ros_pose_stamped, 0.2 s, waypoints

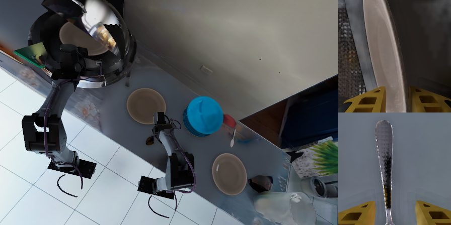R 294 -165 24, 23 -21 -95, -61 -79 3, 36. L 503 349 250, 89 15 -42, -42 -4 -91, 18. Camera -4 0 988, 42 -17 -89, 23 -93 28
right_pose: {position: {x: 0.2940, y: -0.1649, z: 0.0241}, orientation: {x: 0.936, y: -0.316, z: 0.142, w: 0.063}}
right_gripper: {position: 0.0356}
left_pose: {position: {x: 0.5034, y: 0.3485, z: 0.2501}, orientation: {x: -0.634, y: 0.556, z: -0.341, w: 0.415}}
left_gripper: {position: 0.0185}

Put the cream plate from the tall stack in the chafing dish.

right_pose: {position: {x: 0.2964, y: -0.1612, z: 0.0150}, orientation: {x: 0.939, y: -0.307, z: 0.143, w: 0.055}}
left_pose: {position: {x: 0.5018, y: 0.3497, z: 0.2201}, orientation: {x: -0.648, y: 0.556, z: -0.331, w: 0.401}}
left_gripper: {position: 0.0182}
